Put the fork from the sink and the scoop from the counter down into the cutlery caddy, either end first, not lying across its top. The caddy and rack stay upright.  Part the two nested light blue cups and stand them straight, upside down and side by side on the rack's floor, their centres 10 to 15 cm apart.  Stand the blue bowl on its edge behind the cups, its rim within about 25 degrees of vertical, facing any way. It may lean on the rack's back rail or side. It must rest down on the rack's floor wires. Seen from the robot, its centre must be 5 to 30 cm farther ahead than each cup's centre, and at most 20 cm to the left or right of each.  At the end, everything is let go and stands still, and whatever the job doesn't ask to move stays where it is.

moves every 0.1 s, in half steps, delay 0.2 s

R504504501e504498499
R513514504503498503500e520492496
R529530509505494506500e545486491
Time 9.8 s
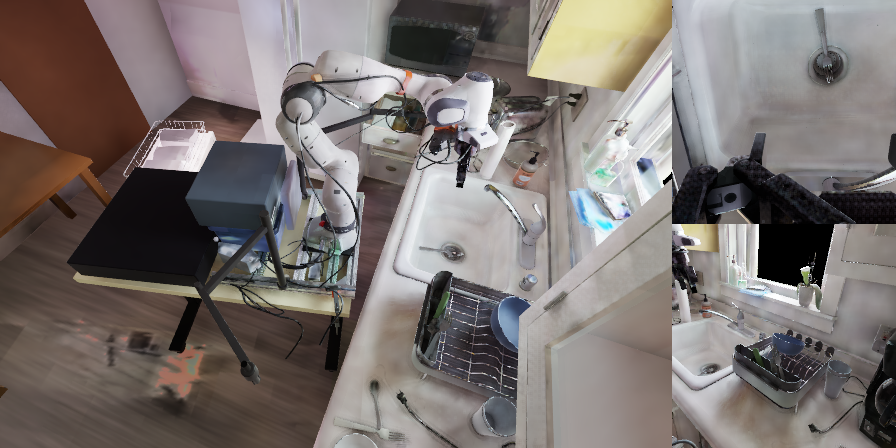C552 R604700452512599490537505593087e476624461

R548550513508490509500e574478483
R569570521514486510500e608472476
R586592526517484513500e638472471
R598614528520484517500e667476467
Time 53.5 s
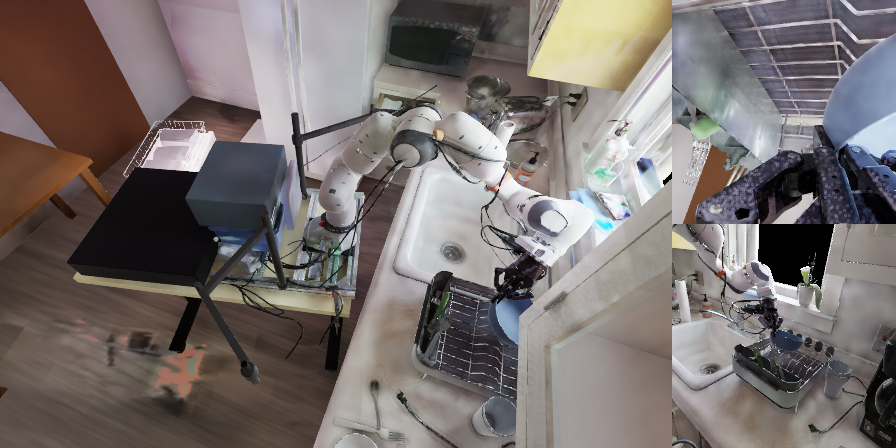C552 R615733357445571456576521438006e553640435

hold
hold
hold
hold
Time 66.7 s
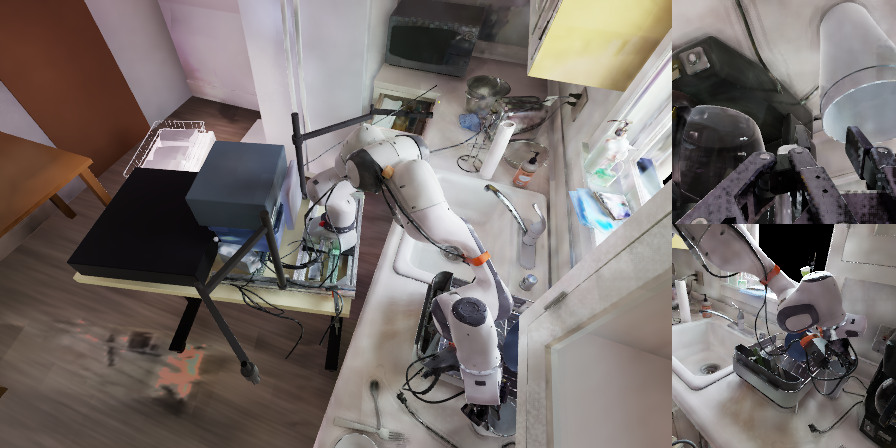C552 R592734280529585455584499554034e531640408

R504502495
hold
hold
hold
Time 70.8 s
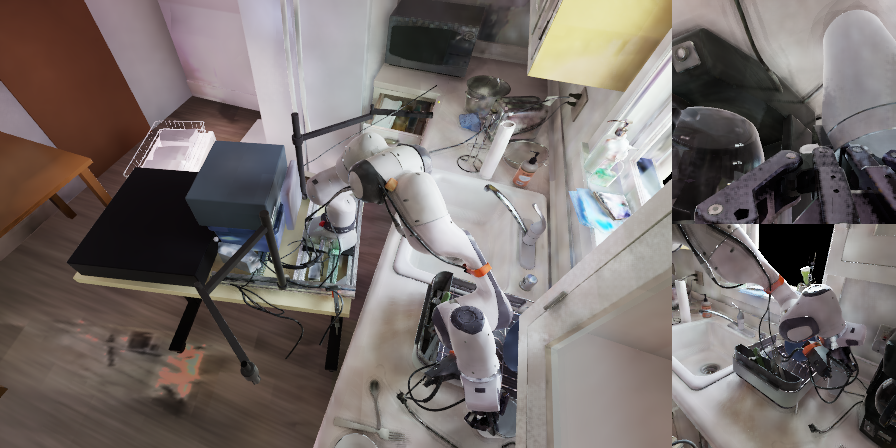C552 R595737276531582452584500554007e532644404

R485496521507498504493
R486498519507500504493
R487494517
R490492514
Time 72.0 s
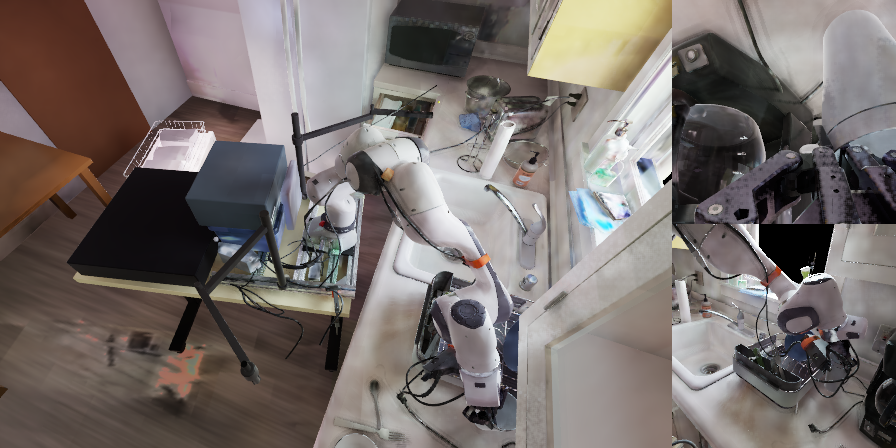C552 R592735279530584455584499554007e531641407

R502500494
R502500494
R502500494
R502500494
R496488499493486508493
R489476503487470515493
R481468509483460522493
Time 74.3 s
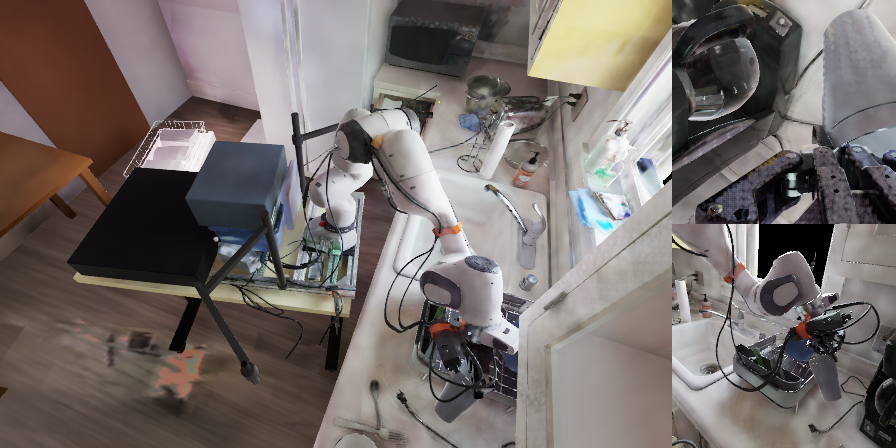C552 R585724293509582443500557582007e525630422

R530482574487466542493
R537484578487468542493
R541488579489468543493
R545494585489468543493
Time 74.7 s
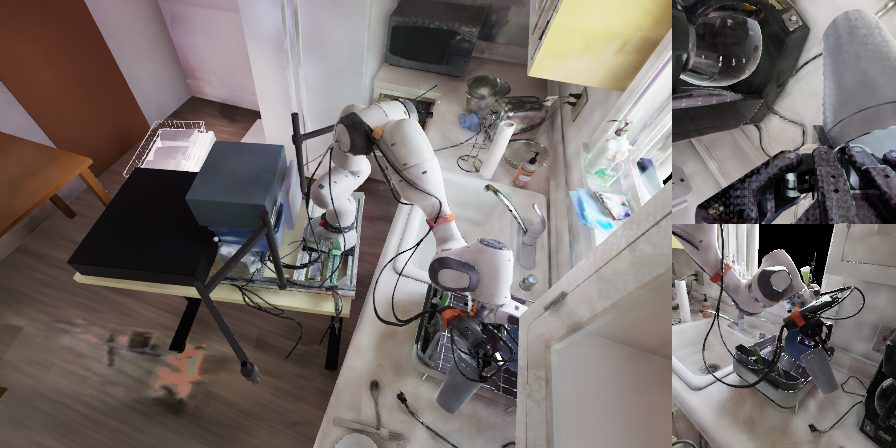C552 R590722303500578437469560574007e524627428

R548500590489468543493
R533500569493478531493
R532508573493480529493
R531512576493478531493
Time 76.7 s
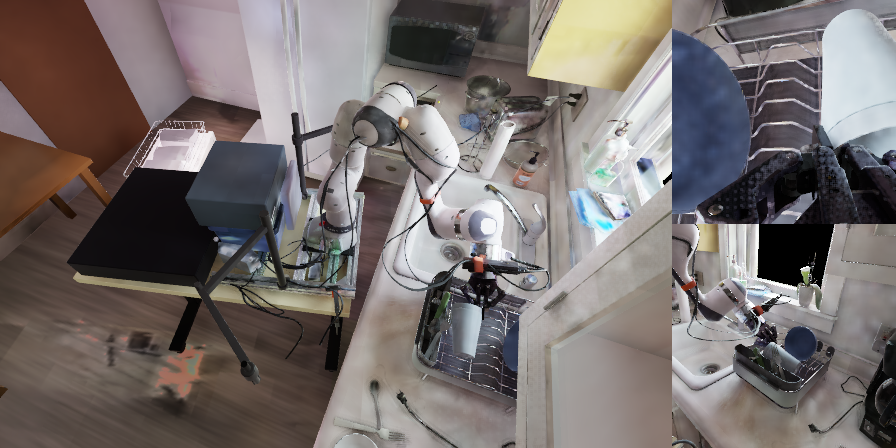C552 R607743348494562422407525528007e531626438

R511544520503490505493
R513540521505490506493
R513536521505492504493
R515534519506492502493
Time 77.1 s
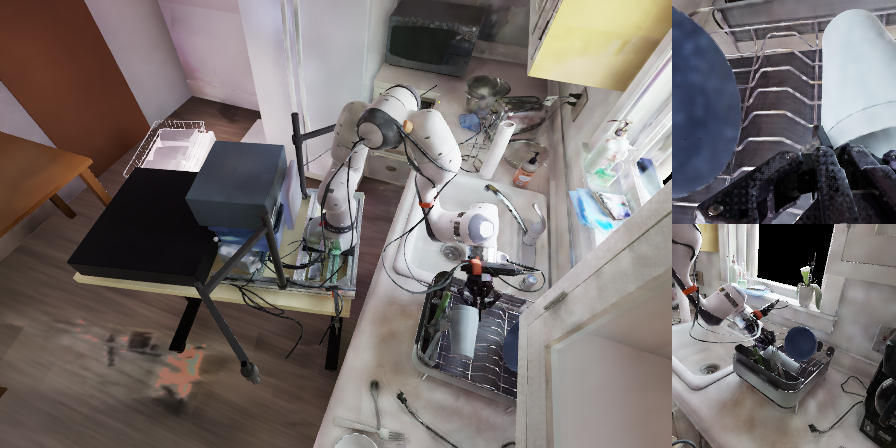C552 R606747349494561421406523525007e533627438

R515534519506494500493
R516532517506494500493
R516526517504494499493
R516522515504494499493
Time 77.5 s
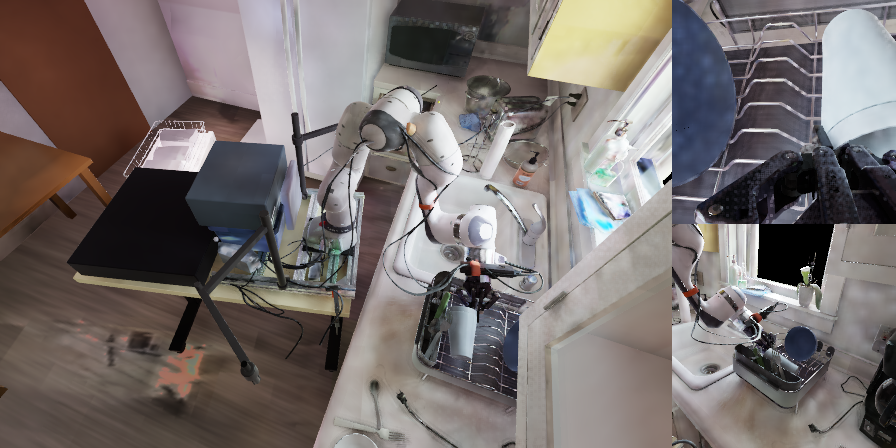C552 R606750349494561421405521524007e535628437

R516518515505494497493
R516516515505496497493
R516516515507496498493
R516516515506496500493
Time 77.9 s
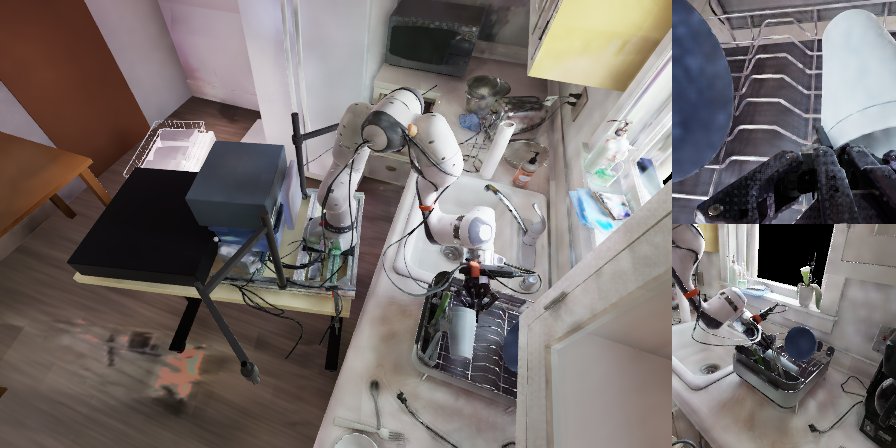C552 R606751349494561421405521523007e535629437

R513514512504496499493
R508510509
R505506504
R502506501
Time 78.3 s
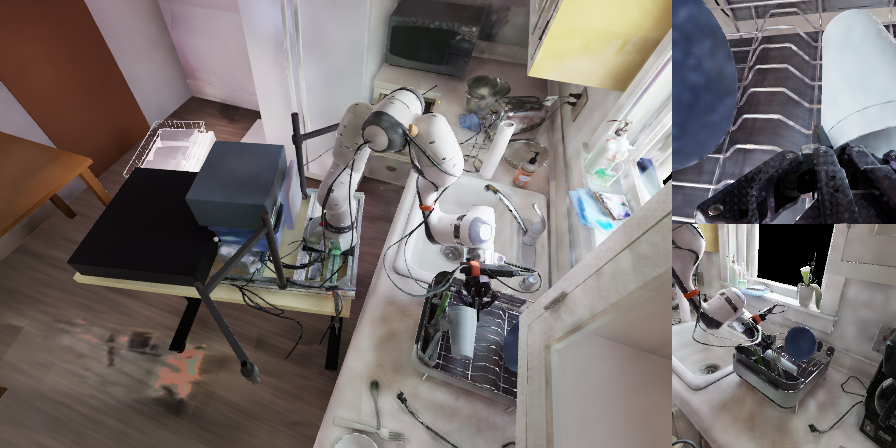C552 R608752351496562421405521522007e536629437

R500506500
R500506500
R500506500
R500506500
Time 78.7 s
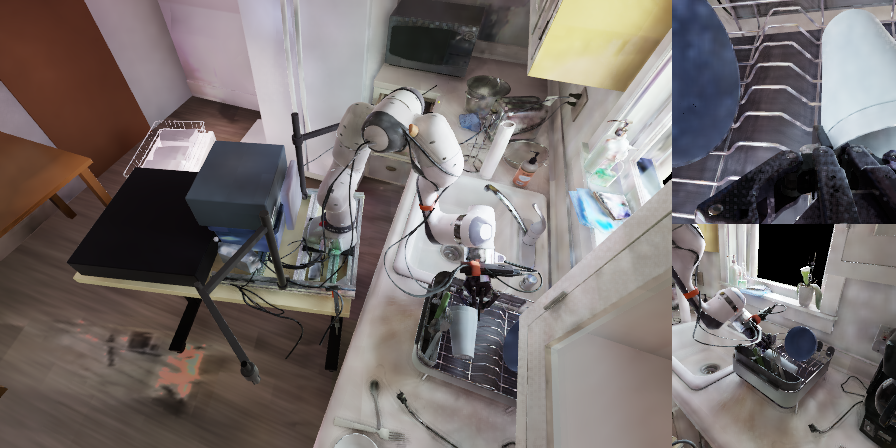C552 R608752351496562422405521522007e536629437

R500506500
R499506502
R499506502
R499506502
R499506502
R498506501502500501520
R498506501502500501520
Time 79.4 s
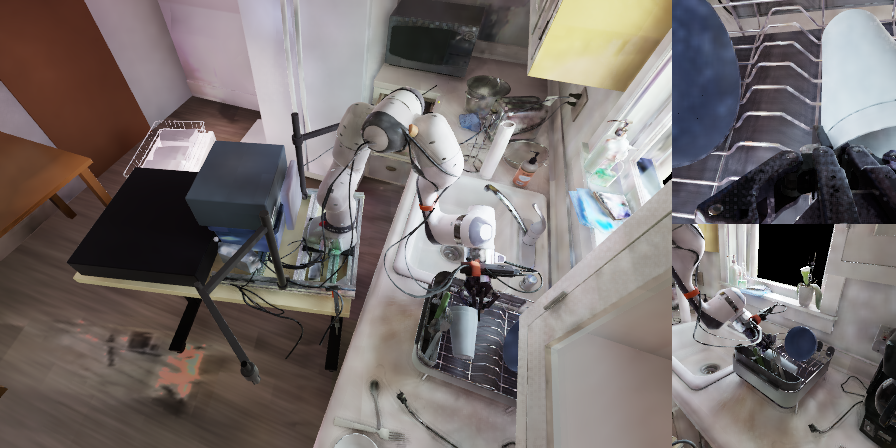C552 R608752351496562422405521521007e536629437

R498506501502500501519
R497494497498502501509
R502482494
R502478494
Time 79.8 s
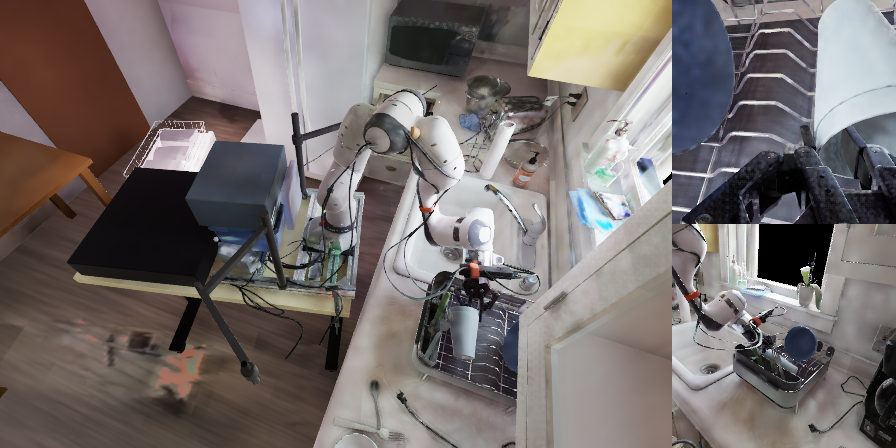C552 R608756352496564423404520521027e537630436

R499480498
R494484498
R492486500
R493488502
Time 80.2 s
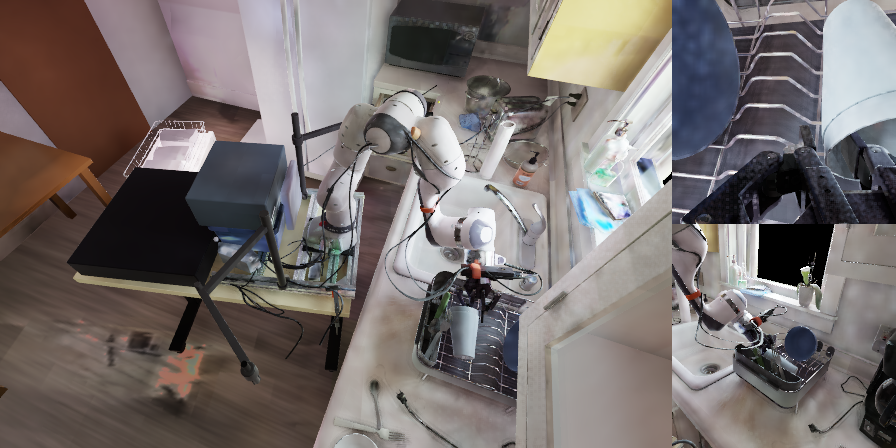C552 R609754351497563423405521521027e537630436

R494492505
R498482533
R502474561
R502472563
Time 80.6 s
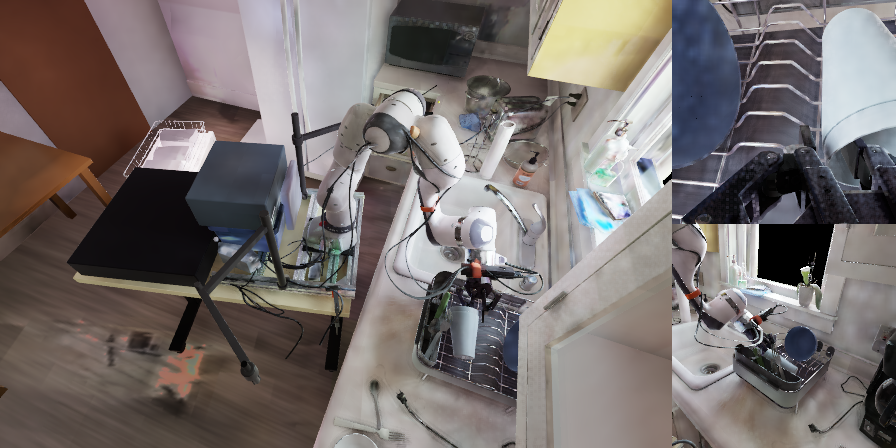C552 R609753351496562422405521522027e536629437

R504458564502498501500
R501446557504498501500
R493446536521498506509
R486448519534496511509
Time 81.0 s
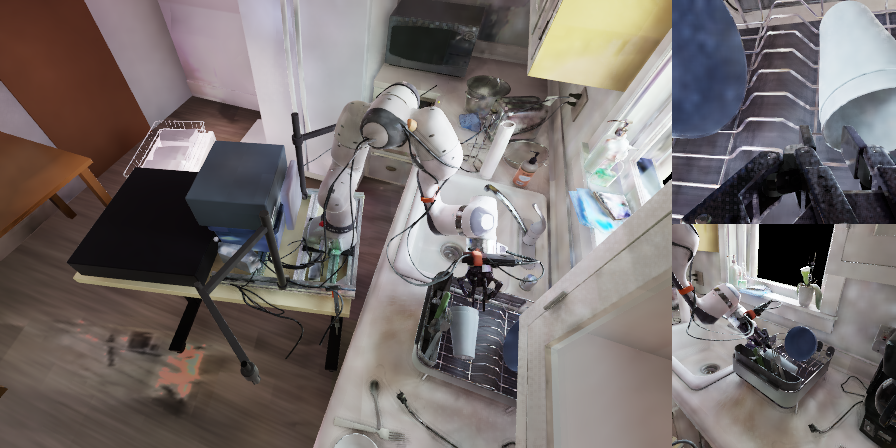C552 R611749359496563422405522522027e533627440

R477454499546496514516
R477462485551494511509
R482470471553494510516
R488478463554494508509
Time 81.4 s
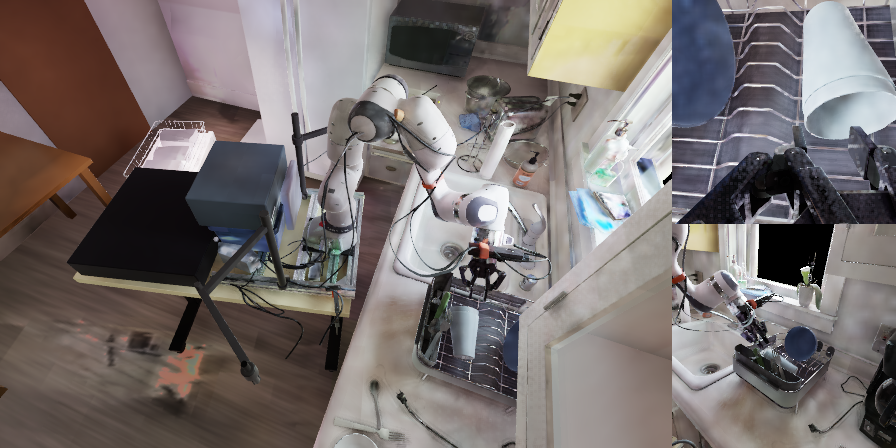C552 R608741364490574434404511527042e526624442

R494488456554494508516
R496496453551494509509
R499506448550496513515
R505516443550496515508
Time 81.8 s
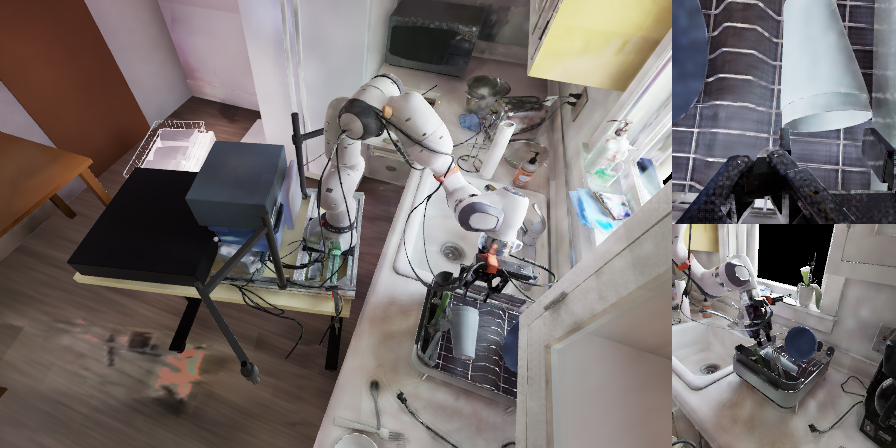C552 R603737361486591462404497527064e523623441

R510526438550496520512
R512534433550496521506
R514538427549494525500
R515542423546494527500
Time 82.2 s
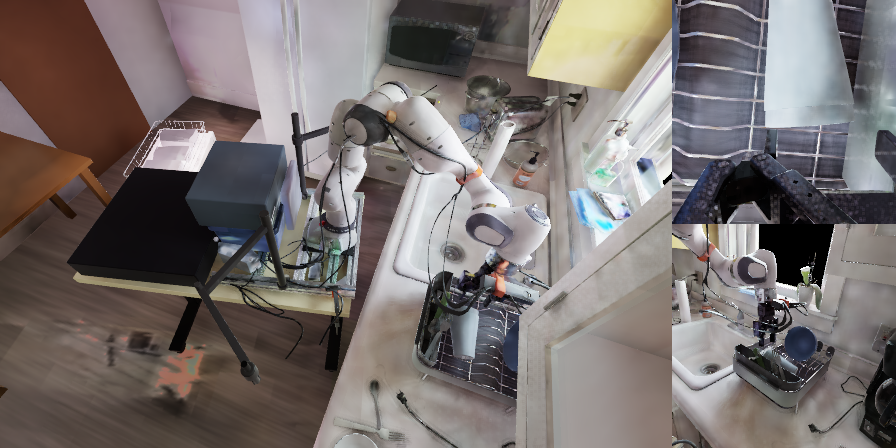C552 R600737358479597489404482523077e529627435

R514544421546494529500
R514546419546492529500
R508550411549492525500
R504552405550494520500
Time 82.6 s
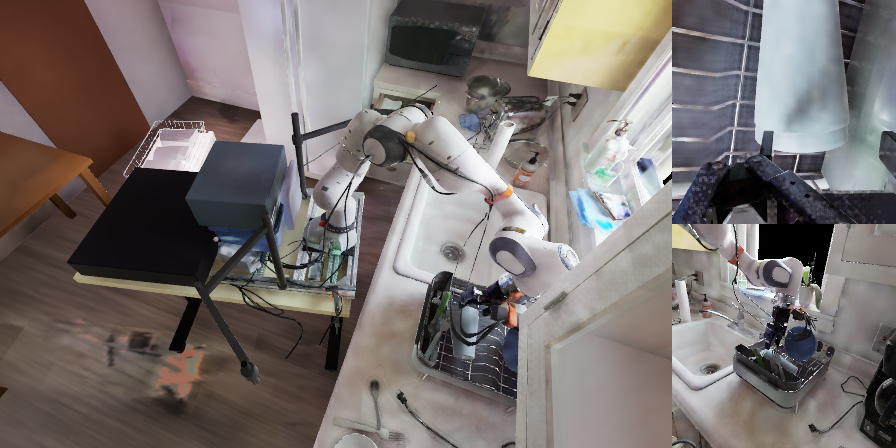C552 R599740352466593512408464513077e541638423

R497556399548500500500
R492556395543506482500
R489552400535512467500
R484542409527516460500
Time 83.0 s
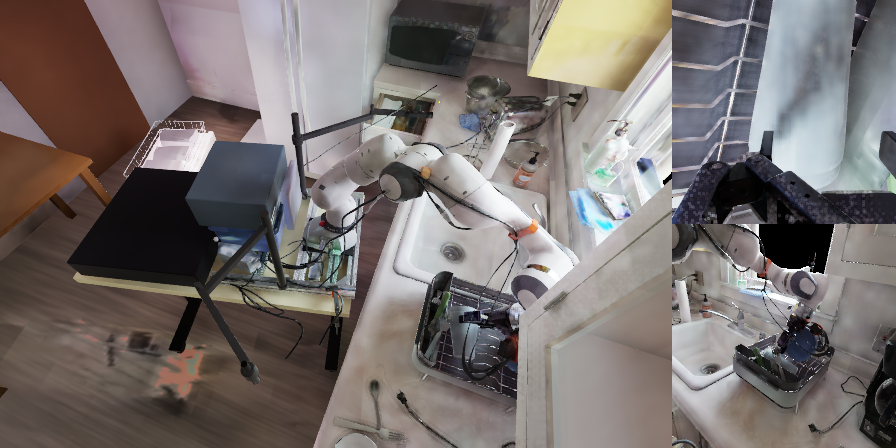C552 R597744345461586533409458503077e550652410

R491530434515512471500
R493526448511514472500
R498526458511514472500
R498530460508514473500
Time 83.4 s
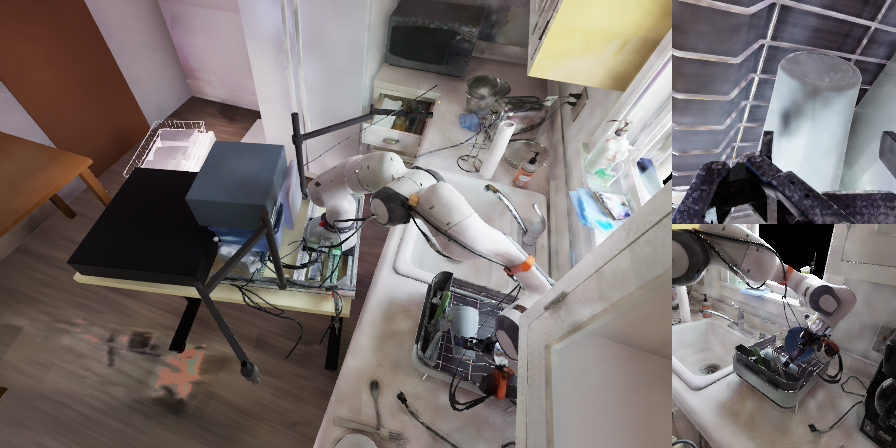C552 R594749334482585549403476505077e545661397

R493536456506514475500
R493540456503514478500
R494542458502514480500
R493542462501512482500
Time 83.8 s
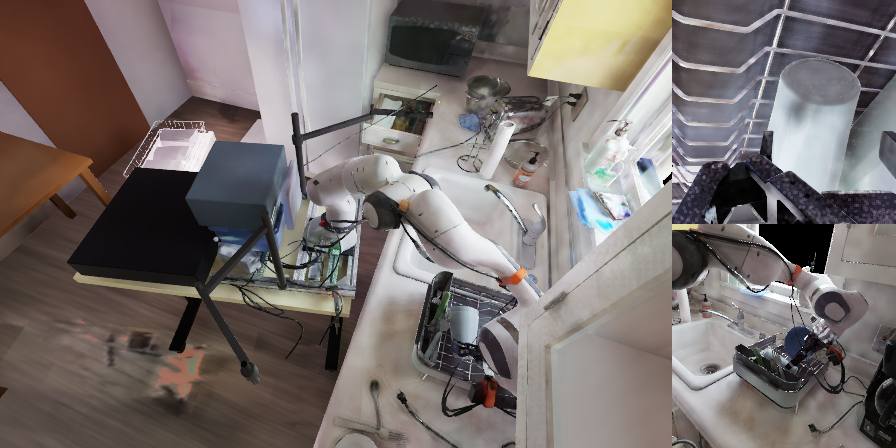C552 R594749331496583555401489510077e541662394

R492542464501512484500
R493538469499510489500
R492536470499508491500
R494536473498508493500
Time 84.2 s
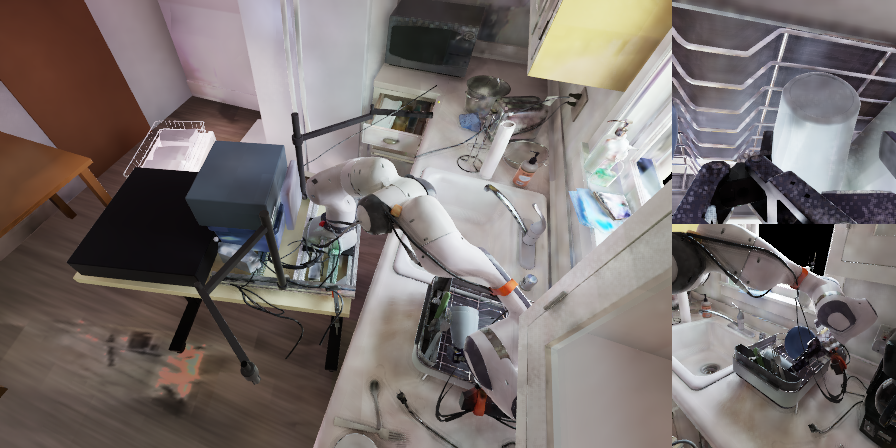C552 R593750329506581558401497515077e538663391

R495536475497506495500
R494536477497506497500
R494534477496504499500
R494534477496504499500
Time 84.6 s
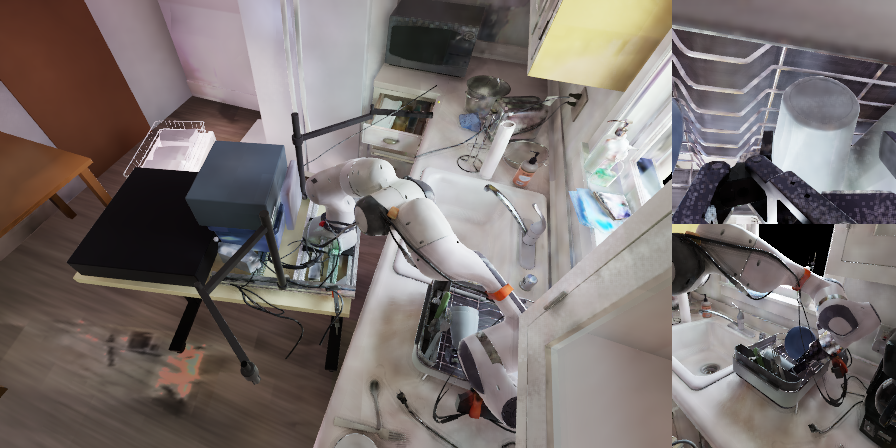C552 R593750328509581559401500516077e536663390

R494534477496504501500
R493530481
R496520486
R499510491
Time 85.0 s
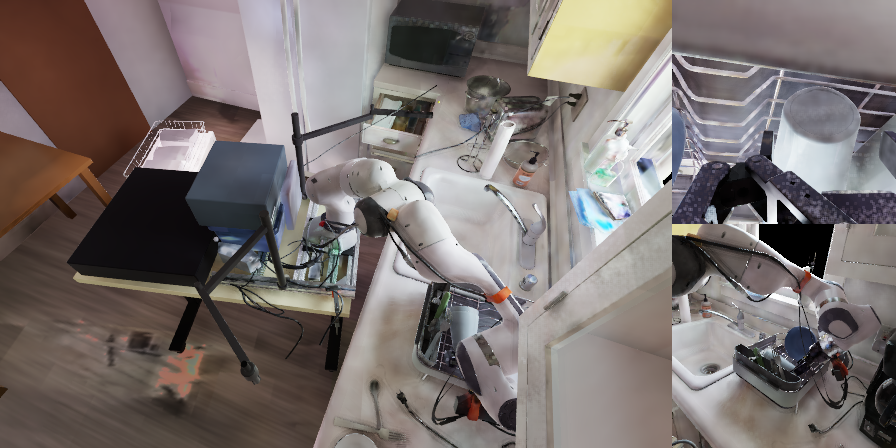C552 R593753327510581558402500517077e536664390

R501500496
R501494496
R501494498
R499496498
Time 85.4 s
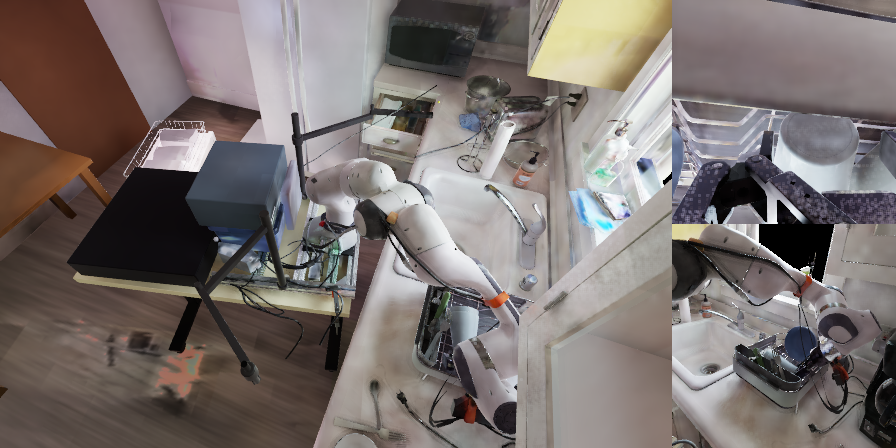C552 R593755326511581557402500518077e536665389

hold
hold
hold
hold
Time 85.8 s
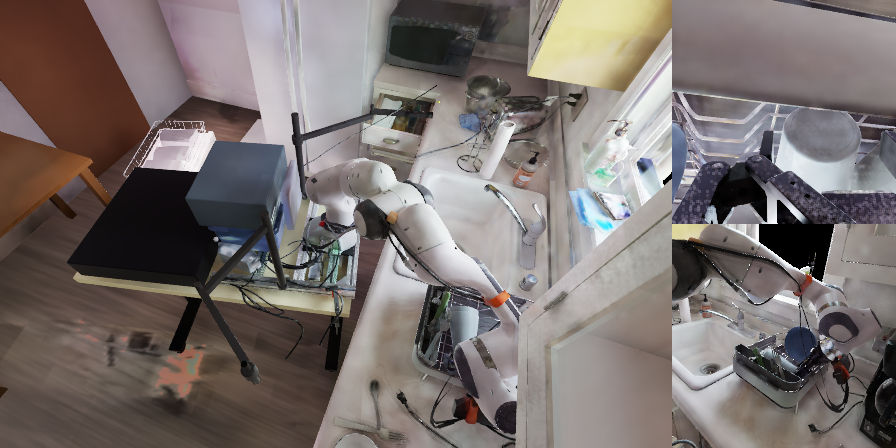C552 R593754325511582557402501518077e536665389

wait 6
R505504512
R509510519501502504500
R509514524502502507500
R511516524502502507500
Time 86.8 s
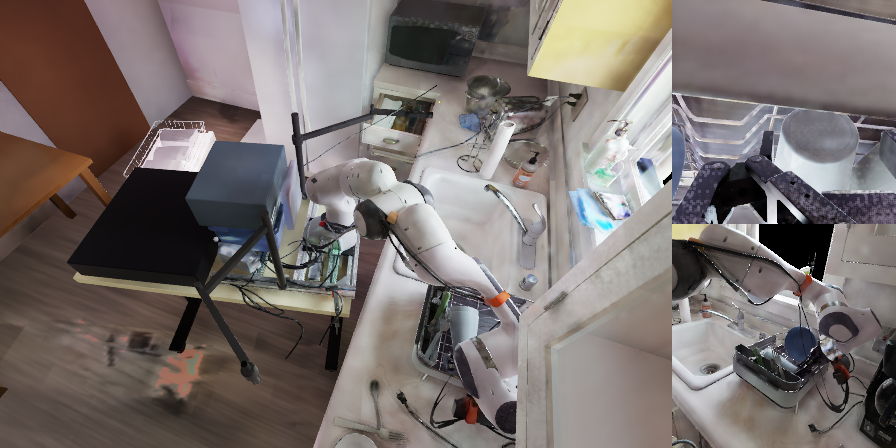C552 R593755325510582557402500518077e536665389

R509514519500504506500
R505512518
R501512517
R501512517
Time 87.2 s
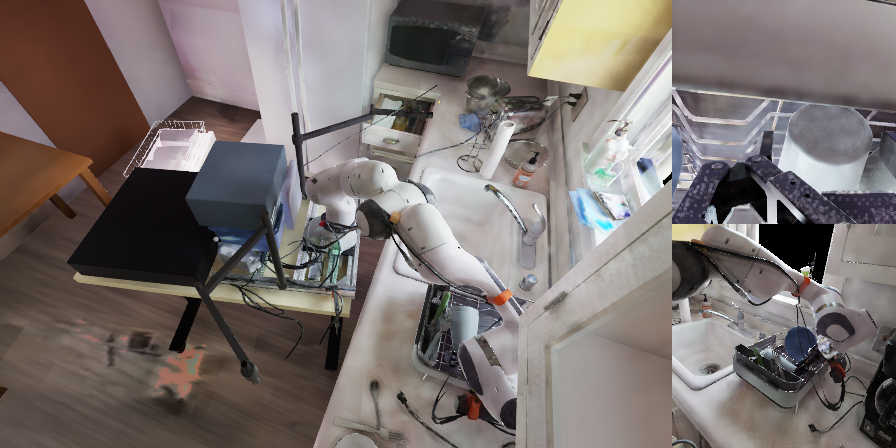C552 R595756328508581558402497517077e538665390

R500510515
R502508513
R501502511
R501498509
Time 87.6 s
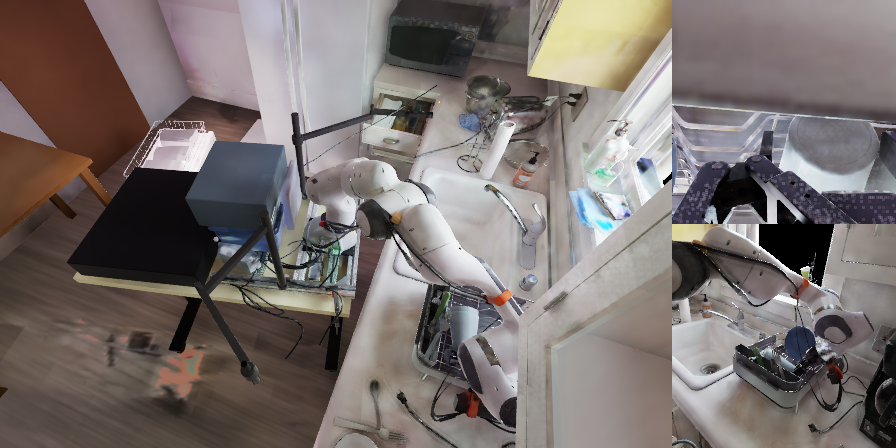C552 R595759330508581559402497517077e538665390

R500496506
R500494506
R500494506
R499494510
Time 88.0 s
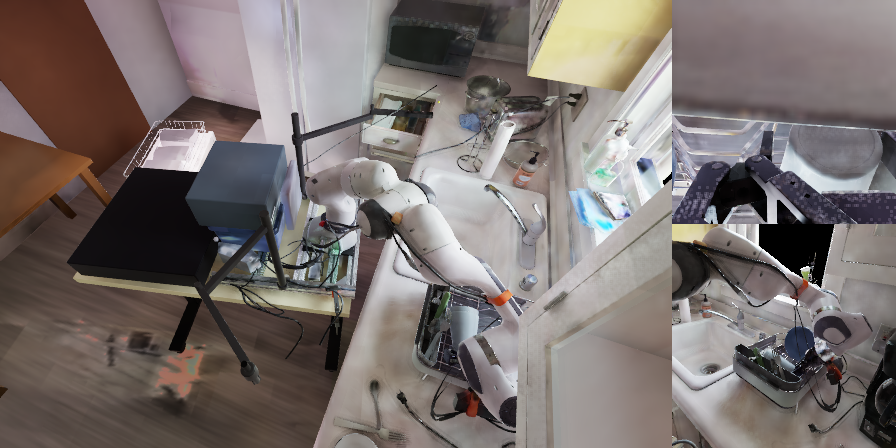C552 R595759330508581558402497518077e538665390

R496498511
R495504509
R496506505502500501460
R498508501502500501460
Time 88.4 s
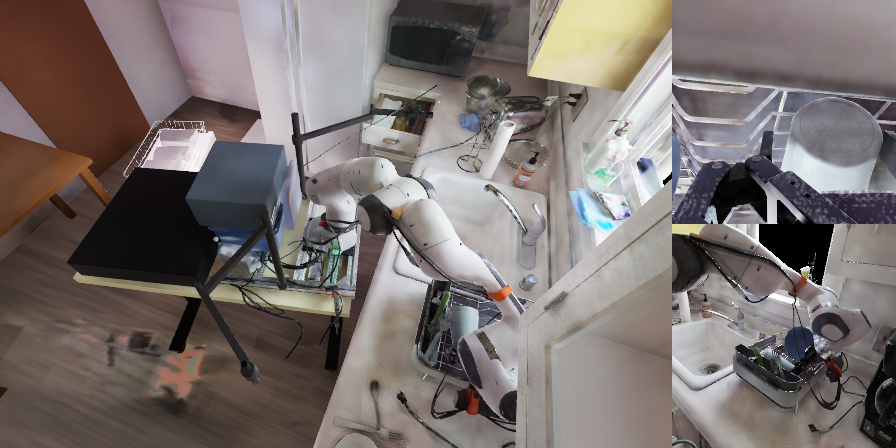C552 R595757331509582557402497519077e538662392

R501506498502500501460
R501502496500500500460
R501502496500500500460
R501502496500500500460
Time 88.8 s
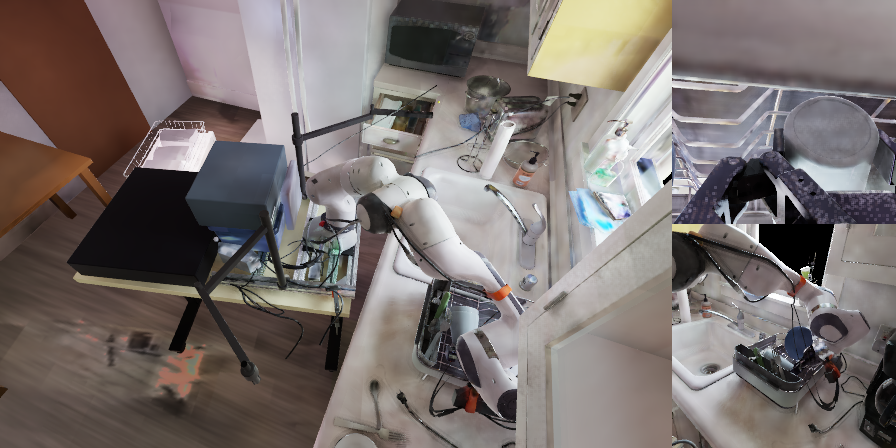C552 R595758331508582557402497519063e538662392

R501502496
R501502496
R501502496
R501502496
R501502496
R501502496
R501502496
R501502496
R501502496
R501502496
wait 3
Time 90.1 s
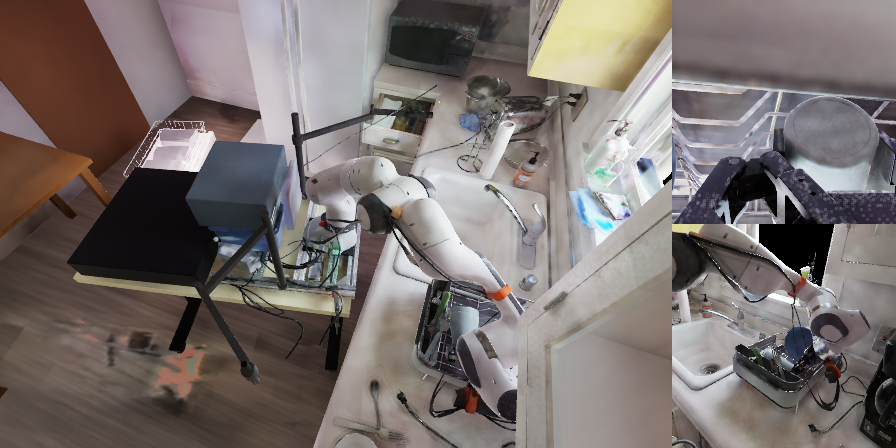C552 R595758331508582557402497519063e538662392

hold
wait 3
R499494502495496515490
R497484503489494530490
R496474505482494545490
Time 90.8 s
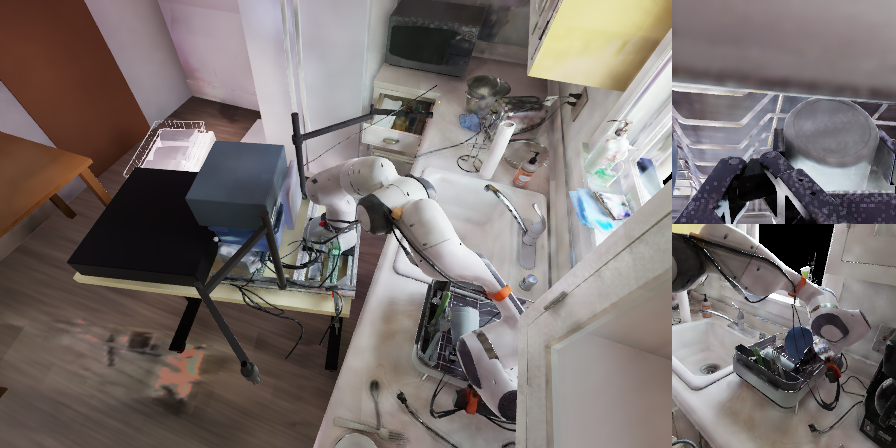C552 R595758331508582557402496520063e539662392

R496466507478494552490
R495458509474498553490
R493454510472500552490
R488450511470504545490
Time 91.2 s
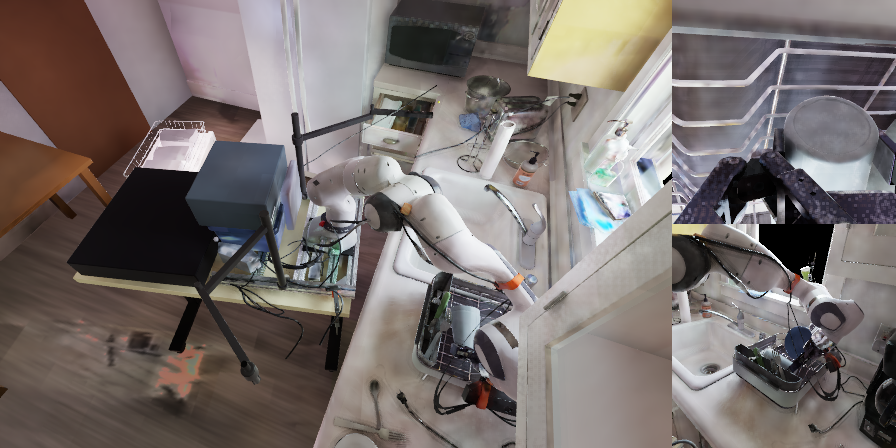C552 R595756331488587549405476519063e544663396

R486448512469504539490
R485444516469506534490
R482442519467508532490
R481438528460508528490
